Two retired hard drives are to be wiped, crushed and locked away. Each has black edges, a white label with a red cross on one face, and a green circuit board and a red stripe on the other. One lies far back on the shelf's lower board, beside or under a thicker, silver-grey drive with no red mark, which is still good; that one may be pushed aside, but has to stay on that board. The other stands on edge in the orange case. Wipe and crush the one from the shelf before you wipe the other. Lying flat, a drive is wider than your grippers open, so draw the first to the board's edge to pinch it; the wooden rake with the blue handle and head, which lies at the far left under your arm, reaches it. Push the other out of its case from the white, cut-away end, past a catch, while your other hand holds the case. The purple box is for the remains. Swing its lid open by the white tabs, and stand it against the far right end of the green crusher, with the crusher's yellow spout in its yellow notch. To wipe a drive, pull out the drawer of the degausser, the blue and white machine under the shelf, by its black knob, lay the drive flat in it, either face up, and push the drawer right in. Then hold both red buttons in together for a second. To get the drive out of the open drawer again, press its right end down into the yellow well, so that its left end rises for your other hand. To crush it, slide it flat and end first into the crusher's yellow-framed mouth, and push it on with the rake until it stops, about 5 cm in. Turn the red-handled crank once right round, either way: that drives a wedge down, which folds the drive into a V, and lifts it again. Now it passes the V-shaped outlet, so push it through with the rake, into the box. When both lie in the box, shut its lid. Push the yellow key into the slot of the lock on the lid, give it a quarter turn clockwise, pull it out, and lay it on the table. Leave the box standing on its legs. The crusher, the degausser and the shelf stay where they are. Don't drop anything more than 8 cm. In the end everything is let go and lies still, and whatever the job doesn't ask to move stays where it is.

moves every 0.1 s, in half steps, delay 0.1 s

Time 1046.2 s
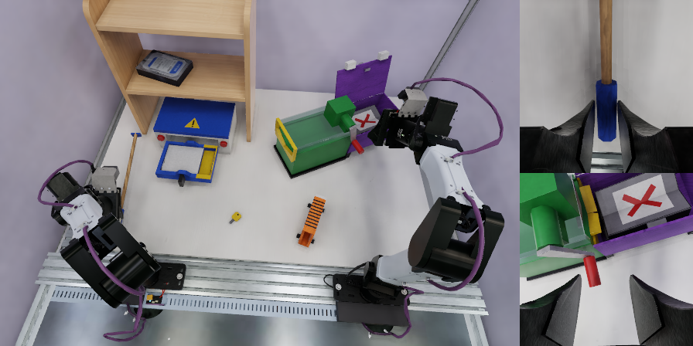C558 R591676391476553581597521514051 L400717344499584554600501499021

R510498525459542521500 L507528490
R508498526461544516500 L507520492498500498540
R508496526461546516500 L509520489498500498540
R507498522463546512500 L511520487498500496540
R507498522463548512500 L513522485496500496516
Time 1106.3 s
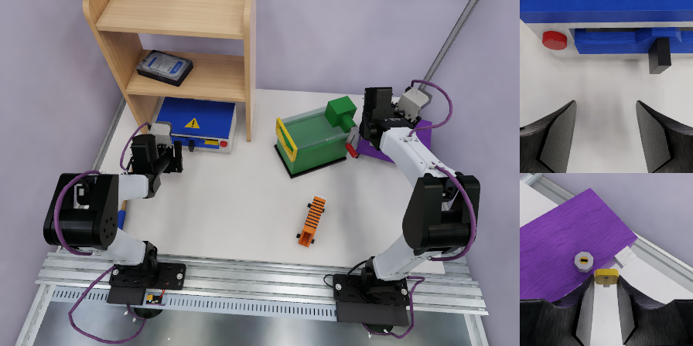C558 R608676387580539545553488416023 L434710394508549587599503489060

R477540423460478540490
R475542421460476540490
R473546419458476539490
R473548417456474539490
R473548415456474539490
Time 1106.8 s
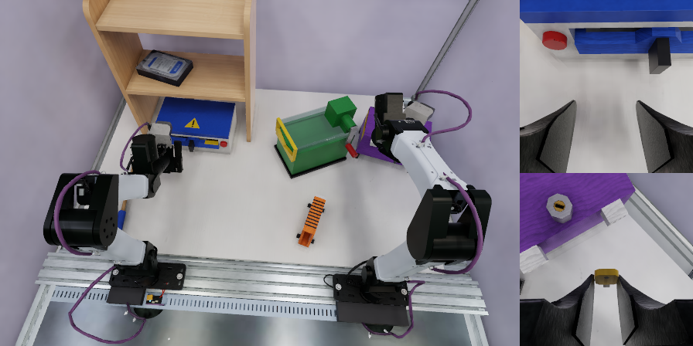C558 R605683375564565541565482426023 L434710394508549587599503489060

R471546416456472539490
R469544416456472539490
R467542418458472539490
R469540418458472539490
R469542416458472539490
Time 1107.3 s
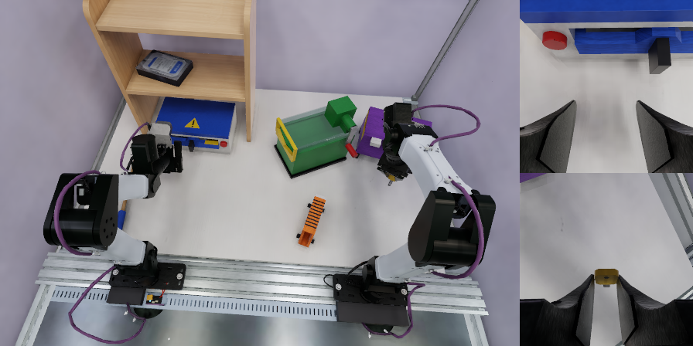C558 R602693362545585528577479440023 L434710394508549587599503489060

R469540416458472539490
R467542416456472539490
R465542416456472541490
R467546416454472541490
R467548414453472543490
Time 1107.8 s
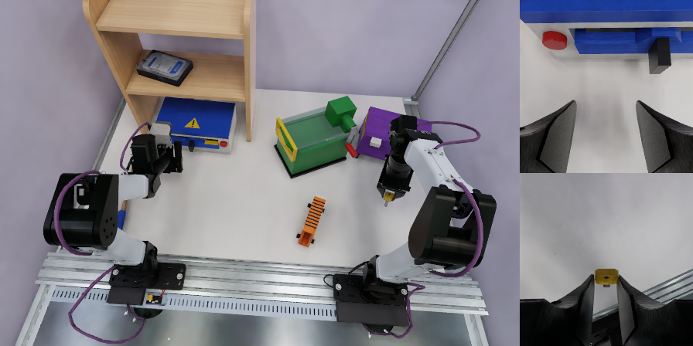C558 R598700350525596511588483456023 L434710394508549587599503489060

R467546414455472543490
R465544414455474543490
R467544422460476538490
R470546432464480534490
R477546451476486528490
